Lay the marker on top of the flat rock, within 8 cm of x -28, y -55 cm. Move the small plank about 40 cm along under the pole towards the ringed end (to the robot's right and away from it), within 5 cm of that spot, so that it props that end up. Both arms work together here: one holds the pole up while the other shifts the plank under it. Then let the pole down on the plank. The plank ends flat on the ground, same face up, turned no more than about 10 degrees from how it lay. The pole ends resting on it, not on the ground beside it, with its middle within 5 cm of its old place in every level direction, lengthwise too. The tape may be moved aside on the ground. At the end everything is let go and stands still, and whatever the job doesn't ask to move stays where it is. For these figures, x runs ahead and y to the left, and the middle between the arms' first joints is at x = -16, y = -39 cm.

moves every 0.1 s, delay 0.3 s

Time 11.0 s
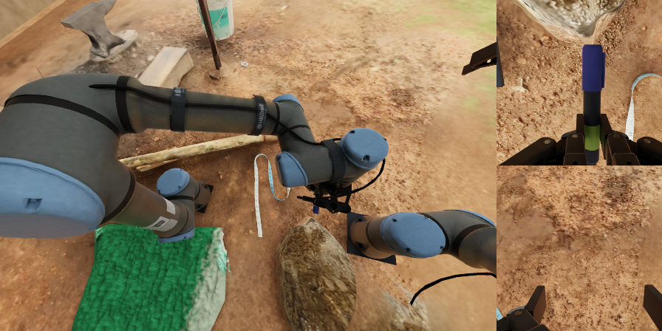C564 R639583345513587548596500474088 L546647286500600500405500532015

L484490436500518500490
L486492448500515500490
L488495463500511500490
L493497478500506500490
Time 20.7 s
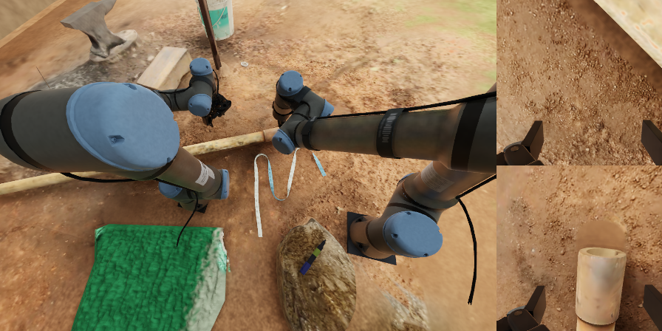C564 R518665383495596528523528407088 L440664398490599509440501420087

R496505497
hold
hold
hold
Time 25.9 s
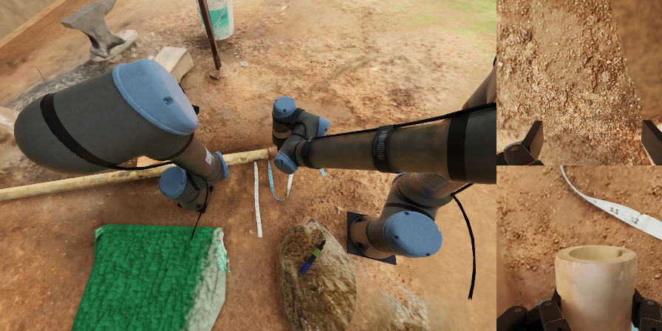C564 R520682353501600499514499401055 L394670388483598503484500401087

L460508457500480502500
L472505466500486502500
L484503479499491501500
L493501490500496500500
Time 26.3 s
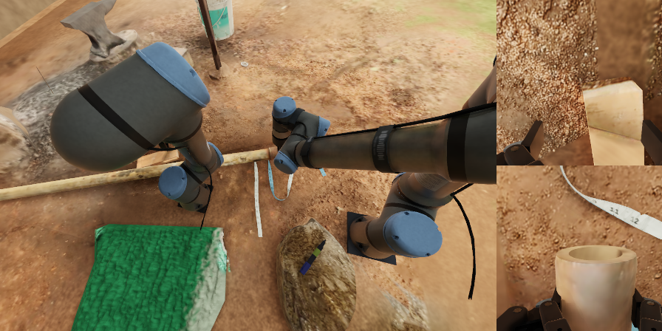C564 R520682353501600499514499401055 L371674370481598497516500401087

L498500498
hold
hold
hold
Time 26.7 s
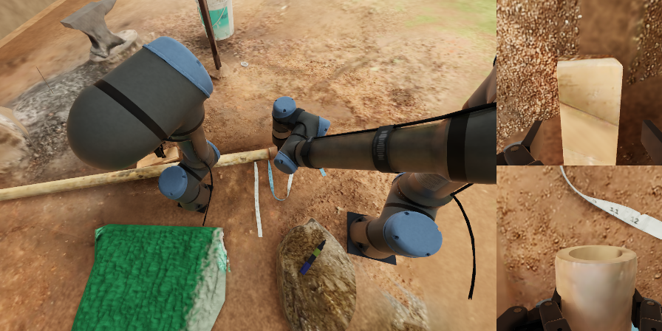C564 R520682353501600499514499401055 L365675363480598494527500404087

L499504500
L495515501
L493529500
L492537499
L495535497500499500500
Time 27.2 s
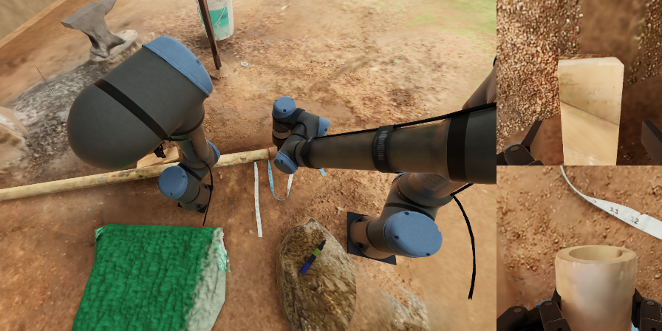C564 R520682353501600499514499401055 L365676363480598495527500404087

L497524498
L500511498
L500503500
hold
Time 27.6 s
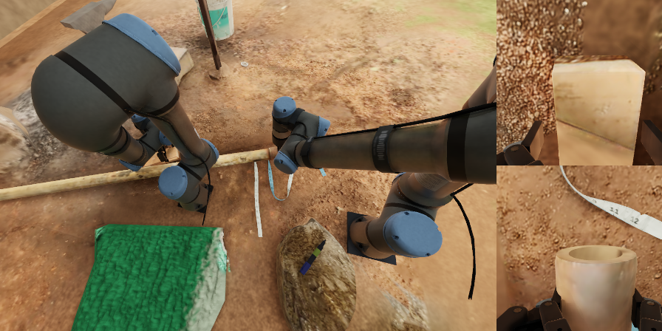C564 R520682353501600499514499401055 L362687363480598495527500404087

hold
hold
hold
L500499500500500500460
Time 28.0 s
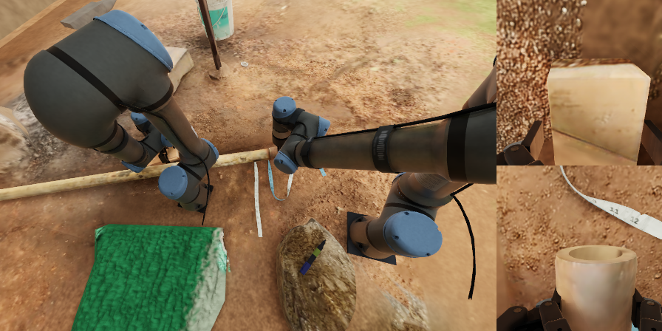C564 R520682353501600499514499401055 L362689362480598494527500404087

L500498500500500500460
L500498500500500500460
L499499500500500500460
L499493500500500500460
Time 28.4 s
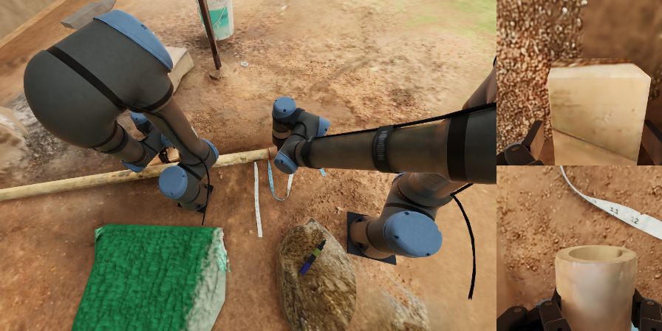C564 R520682353501600499514499401055 L362689362480598495527500404079

L499487500500500500460
L499483500500500501460
L500486500
L500491500
